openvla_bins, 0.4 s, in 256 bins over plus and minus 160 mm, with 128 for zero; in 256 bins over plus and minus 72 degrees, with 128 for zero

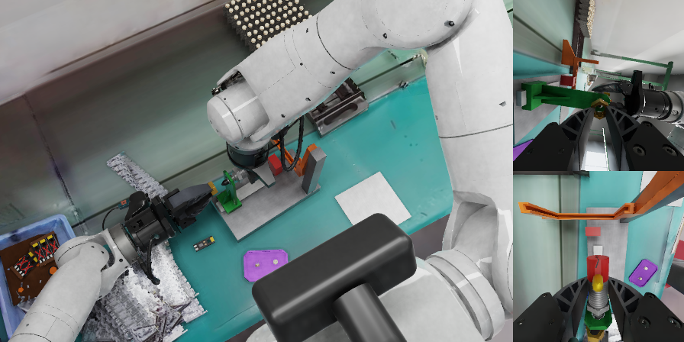R -21 0 984, -1 36 93, 56 78 -30, 24. L -91 39 967, 82 -53 20, -10 -48 -87, 25. Camera 1071, 0 -36 -93

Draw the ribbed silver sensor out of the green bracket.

133 125 129 128 128 128 0 124 131 127 128 128 128 53
